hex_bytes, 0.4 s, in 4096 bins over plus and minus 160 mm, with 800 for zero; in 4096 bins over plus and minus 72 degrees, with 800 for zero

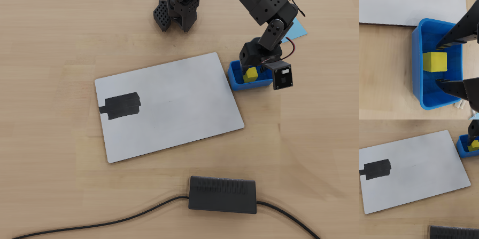R 170 415 250, -2 100 -1, -98 -2 -17, 36. Camera 444, 1 95 31, 100 -1 0

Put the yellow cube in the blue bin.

7378B859681C823802ACB
